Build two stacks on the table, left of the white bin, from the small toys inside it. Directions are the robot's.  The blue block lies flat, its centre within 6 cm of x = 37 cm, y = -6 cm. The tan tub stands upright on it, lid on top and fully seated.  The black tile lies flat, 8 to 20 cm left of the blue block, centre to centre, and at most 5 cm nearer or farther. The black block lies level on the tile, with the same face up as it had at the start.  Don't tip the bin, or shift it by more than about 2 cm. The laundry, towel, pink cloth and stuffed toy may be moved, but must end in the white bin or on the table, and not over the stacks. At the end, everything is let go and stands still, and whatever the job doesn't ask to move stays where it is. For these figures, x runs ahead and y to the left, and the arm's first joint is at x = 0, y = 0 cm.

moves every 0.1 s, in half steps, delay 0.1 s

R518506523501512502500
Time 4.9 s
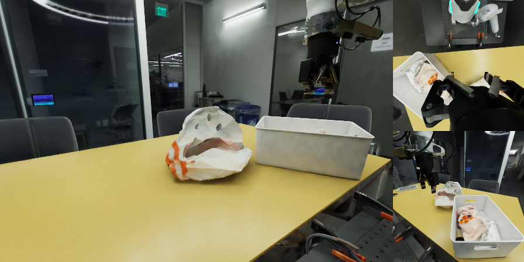C515 R588519386501600490411497454085e638424289

R536514547503526501500
R542516555504530503500
R553520568504534503500
R557520577505538502500
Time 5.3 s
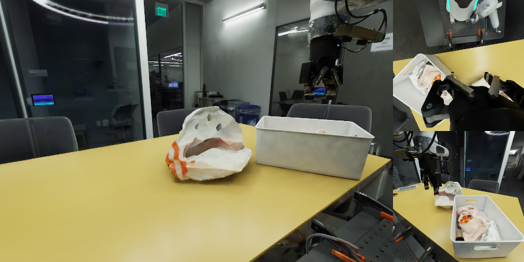C515 R592521390499600491407495464085e637423291

R550516571504534500500
R554516576504536500500
R554516580504538500500
R550512576504534498500
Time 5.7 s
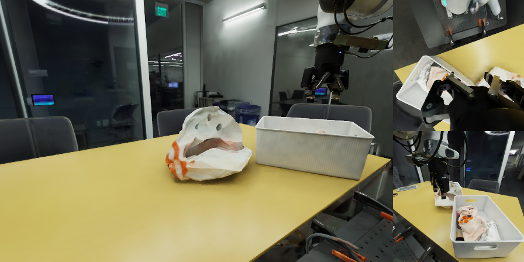C515 R599524399495600493402494480085e635422295

R553514579504536498500
R556516584504540500500
R552514575504536500500
R553524577504538500500
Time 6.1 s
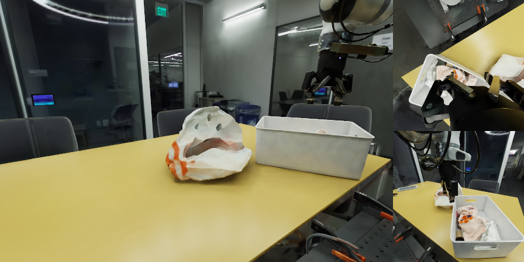C515 R607527408493600496400493498085e632421301

R550532580504542500500
R538528566503534501500
R532538562503536501500
R526542559504536503500
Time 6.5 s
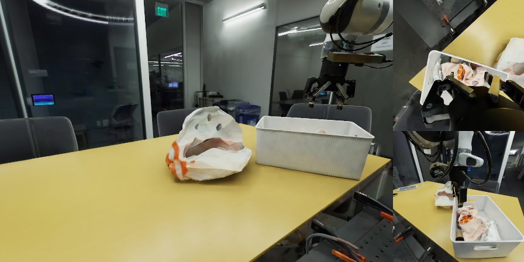C515 R614531417493600499402493516085e631420309

R521542557504534503500
R514540549503532505500
R510536540503528505500
R506530535503524505500
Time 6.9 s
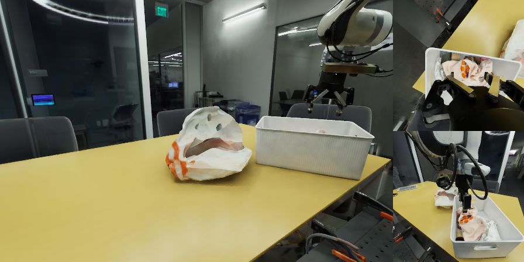C515 R617538423492600502405492531085e629419316

R505524529502520504500
R503518525502516504500
R503516525502514504500
R503514525504514503500
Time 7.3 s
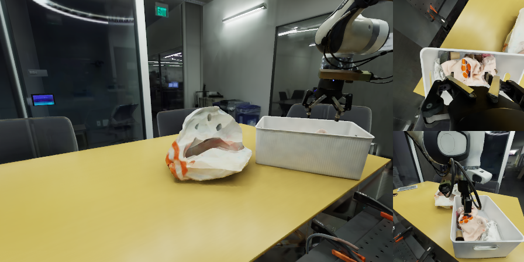C515 R617542425492600502408492538085e629420320

R503514525504514503500
R504514522502514504500
R502508519502510504500
R503504516502508504500
